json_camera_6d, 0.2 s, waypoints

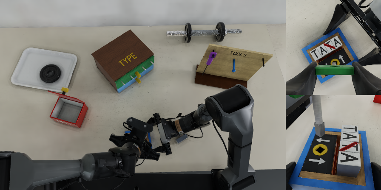R 14 176 840, -86 40 31, -27 -89 37, 91. L -16 162 735, 13 0 99, 92 36 -12, 46. Camera 865, 1 -38 -92
{"right": {"position": [0.014, 0.176, 0.840], "rotation": [-0.426, -0.236, -0.873, -0.272, -0.887, 0.372], "gripper": 0.091}, "left": {"position": [-0.016, 0.162, 0.735], "rotation": [0.358, -0.932, -0.046, 0.925, 0.361, -0.121], "gripper": 0.046}}

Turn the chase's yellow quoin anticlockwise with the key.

{"right": {"position": [0.017, 0.177, 0.844], "rotation": [-0.444, -0.228, -0.866, -0.264, -0.891, 0.370], "gripper": 0.077}, "left": {"position": [-0.014, 0.149, 0.729], "rotation": [0.506, -0.862, 0.025, 0.850, 0.494, -0.182], "gripper": 0.035}}
